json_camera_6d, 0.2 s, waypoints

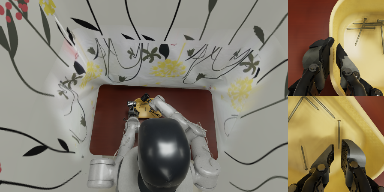R 89 82 1360, -1 13 99, 69 -71 10, 11. L -81 107 1332, -3 -44 90, 100 2 4, 2. Camera 1332, 1 -36 -93
{"right": {"position": [0.089, 0.082, 1.360], "rotation": [-0.722, -0.687, 0.081, 0.691, -0.715, 0.104], "gripper": 0.011}, "left": {"position": [-0.081, 0.107, 1.332], "rotation": [0.033, -0.900, -0.435, 0.999, 0.018, 0.040], "gripper": 0.002}}

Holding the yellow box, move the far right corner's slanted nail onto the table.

{"right": {"position": [0.091, 0.080, 1.361], "rotation": [-0.724, -0.686, 0.079, 0.690, -0.717, 0.098], "gripper": 0.009}, "left": {"position": [-0.082, 0.107, 1.332], "rotation": [0.033, -0.896, -0.443, 0.999, 0.022, 0.030], "gripper": 0.000}}
